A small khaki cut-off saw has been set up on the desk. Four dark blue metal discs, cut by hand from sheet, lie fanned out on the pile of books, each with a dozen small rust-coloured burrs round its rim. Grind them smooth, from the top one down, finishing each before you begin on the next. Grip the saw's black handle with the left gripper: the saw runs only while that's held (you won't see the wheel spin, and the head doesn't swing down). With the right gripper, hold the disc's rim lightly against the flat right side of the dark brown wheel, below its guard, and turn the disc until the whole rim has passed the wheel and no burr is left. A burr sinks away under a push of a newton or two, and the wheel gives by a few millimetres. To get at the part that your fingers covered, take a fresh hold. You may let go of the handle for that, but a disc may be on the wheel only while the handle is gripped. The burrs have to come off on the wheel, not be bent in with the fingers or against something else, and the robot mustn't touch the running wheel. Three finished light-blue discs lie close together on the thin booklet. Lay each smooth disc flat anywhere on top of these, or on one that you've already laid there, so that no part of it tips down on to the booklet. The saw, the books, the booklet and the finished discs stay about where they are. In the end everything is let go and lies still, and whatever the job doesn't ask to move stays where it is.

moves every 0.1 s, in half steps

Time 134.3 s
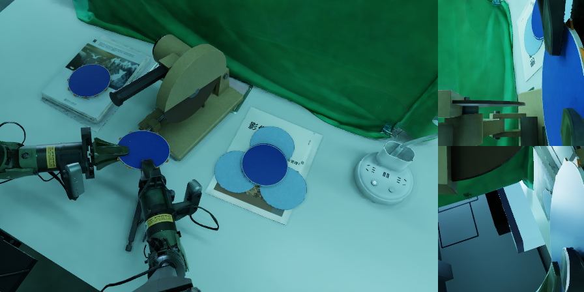C562 R461676333470517594482596477012 L449676339594525523481595476003

R498498505499500503488
R498500505
R500500504
R500500504
R499498503 L500498500501500497524
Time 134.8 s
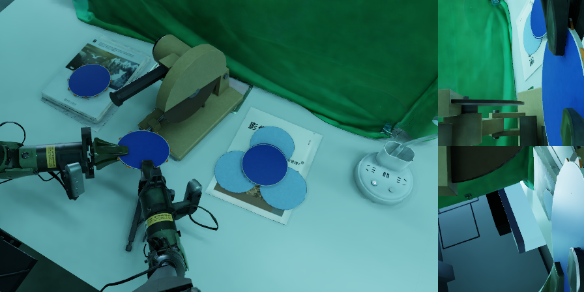C562 R460676333470518594481595476003 L449676339594525523480595476006

R496500502 L502498499501500497524
R498498501 L502500499499500498516
R500492500 L498504501
R500490500 L496506502
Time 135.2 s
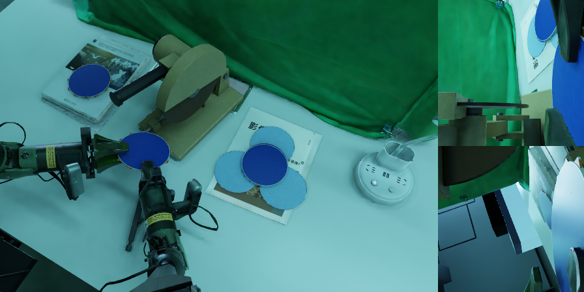C562 R460678333470519593482595475003 L450675339595524522482595476025

R498490501 L497506504
R498490501 L496506502
R498490501 L487502500
R500490500 L478498501
R500492500 L460492490496498502500
R500494500 L446488480491500505500
L451484477476492511531
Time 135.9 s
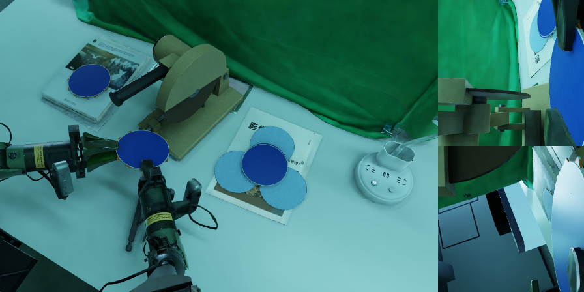C562 R460676333470518594481595476003 L445673338594523524483595474025

L460484476463484516531
R511498492499506494498 L475476496444464515517
R521496484501512490498 L484468513431448515500
R549498460500528479498 L492448532422430504500
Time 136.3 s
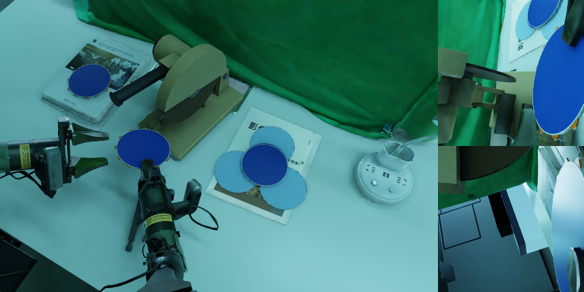C562 R462675332473517595483596478003 L441666336587537532486581443055

R576504438499540469498 L492436543418416497500
R604500444498554462498 L493436533423418492500
R581498465498542471498 L492448523441434489500
R590492476500548470498 L492436523443426483500
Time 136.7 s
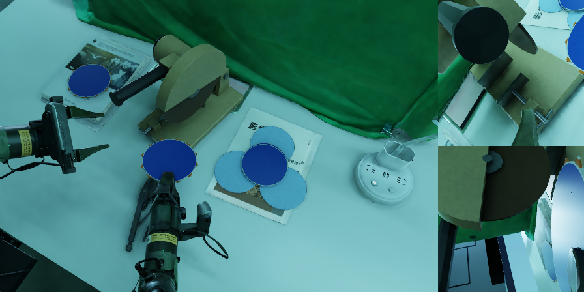C562 R474674325497519598493598481003 L442656340574549546515555418055

R593482524502558474498 L496414518438416474500
R604472569504574473498 L500396509428406464500
R601476611503584485498 L510416506432414471500
R595490624501584493498 L518438508439424481500
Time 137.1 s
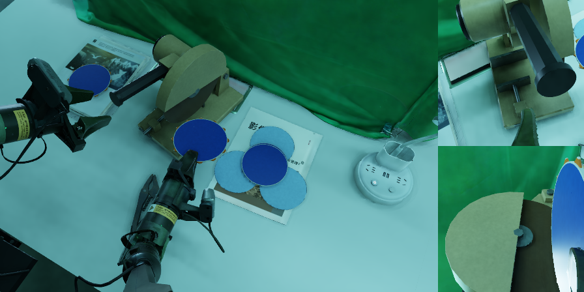C562 R489668339539513591498599487003 L445637341558556559564513424055

R576518611494576501498 L537478534453450501500
R565538594489568508498 L553506555462470514500
R532544571489546508498 L560532572472490520500
R506544553491528509498 L557546580479500520500
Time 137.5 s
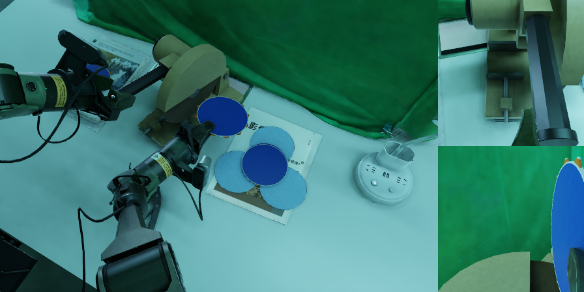C562 R497671356566517573489599487003 L456637350546570554577500436055

R493532533494514506498 L545552569488504516500
R487522523496504502498 L535550556492504511500
R490516510 L524538535497504506500
R496512505 L518524524
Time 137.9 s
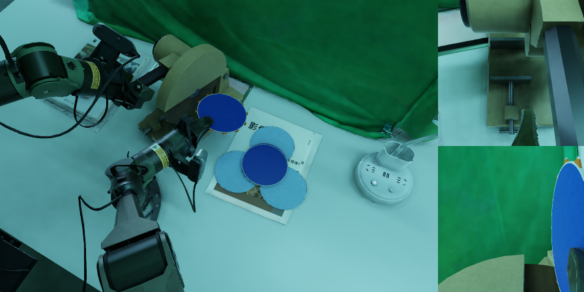C562 R497673359569518570486598488003 L461645358542576549576500435055

R496512502 L509510513
R496512502 L505502509
R496512502 L501500506503502501460
R496512502 L500500504503502501460
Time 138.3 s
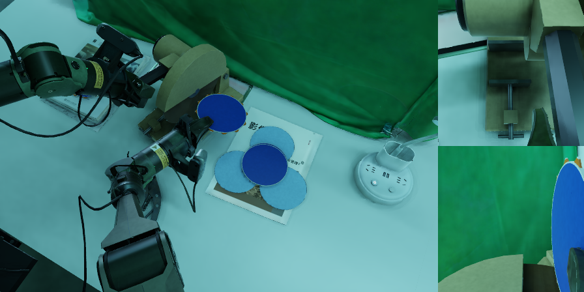C562 R497674359569518570486598488003 L462646359542576549576500435041

R496510502 L500500504503502501460
R498506501 L502500504501502502477
L502500504501502502477
L501500502501502502477
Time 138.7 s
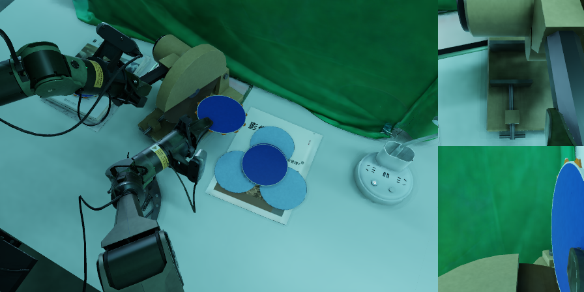C562 R496675359569519570487598486003 L462646360542576549576500435024

hold
hold
hold
hold
R491500505
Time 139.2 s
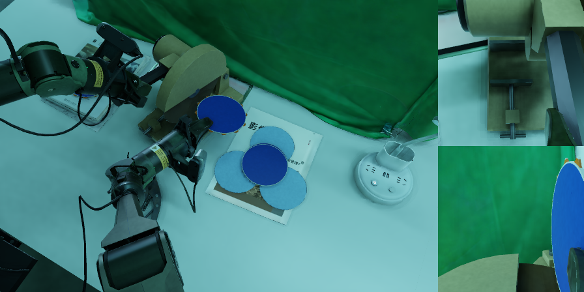C562 R496675359569519570487598486003 L462646360542576549576501434024

R484500509501498502498
R479500511502500504498
R477502512503502505498
R484502509504498503498
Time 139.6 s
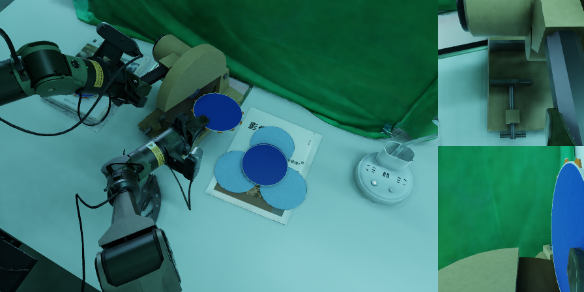C562 R494675361569519569486598487003 L462646360542576549576501434024

R486500508504492500498
R490500507503478494498
R492500507504468486498
R498496505503454480498
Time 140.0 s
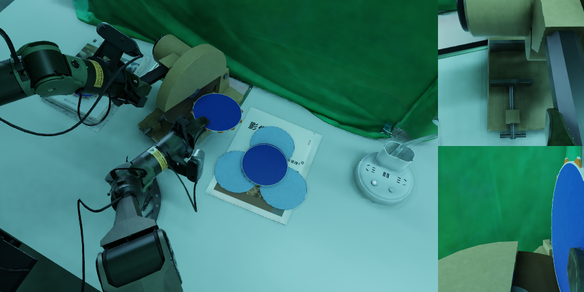C562 R494676361564514575493599488003 L462646360542576549576501434024

R500490504503444476498
R504486503501438472498
R503482501502434470498
R504482498502436470498
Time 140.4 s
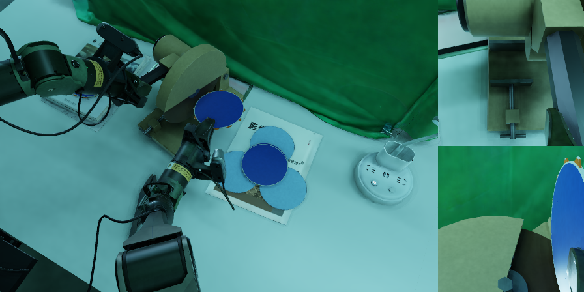C562 R497675360539506592514598488003 L462646360542576549576501434024

R500484496500438470498
R500486491500440470498
R499488489502442470498
R497492486501444468498
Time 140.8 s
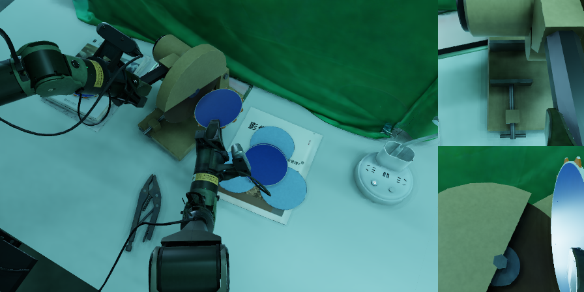C562 R499675359509504600533594494003 L462646360542576549576501434024

R496490484502444467498
R494492485504446466498
R491492484508448464498
R491492484510450460498
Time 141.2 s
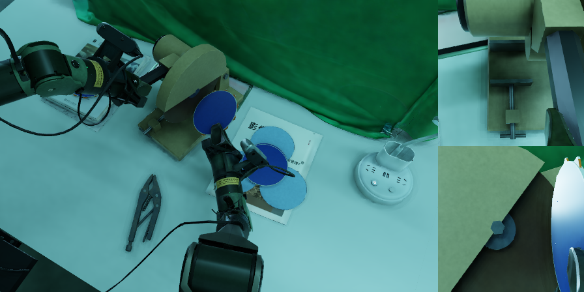C562 R499676356480505598552585506003 L462646360542576549576501434024

R491494487510452456498
R489498488512454450498
R489502488512458448498
R489504488515462444498
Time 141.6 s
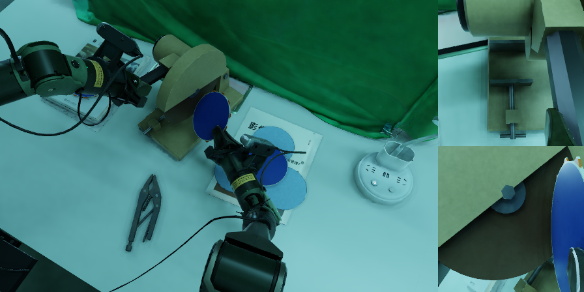C562 R499677354458509591569568525003 L462646360542576549576501434024

R487506489518464440498
R488508491519468439498
R489510492520472437498
R490514494522480436498
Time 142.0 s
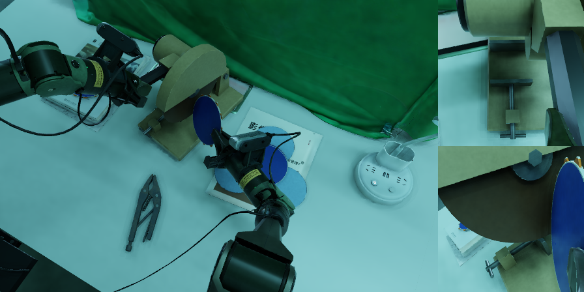C562 R498679353447515583581538545003 L462646360542576549576501434024

R490514494524486435498
R491512496525492434498
R492508498525496434498
R490508499525500434498
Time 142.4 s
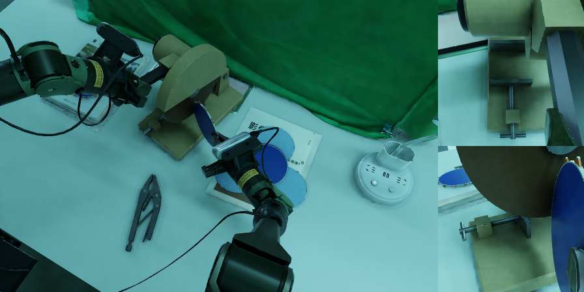C562 R498682352449524583585498553003 L462646360542576549576501434024

R491508500524506435498
R492508502523510437498
R495506503521514438498
R495506503519518442498
